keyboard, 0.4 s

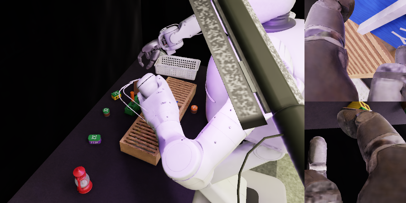R -36 665 1053, -24 94 -25, 72 0 -69, 23, tips -46 -79 198, -44 -108 197, -26 -77 96, -5 -81 91, 14 -87 80. L 51 675 747, 55 83 12, -74 41 54, 59, tips -49 61 200, -48 130 199, -22 72 103, -2 75 100, 16 82 88. Camera 804, 0 66 75, 100 -1 0

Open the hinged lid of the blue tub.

R> d1 s1 z3 L> d1 f1 e1 j2 z2
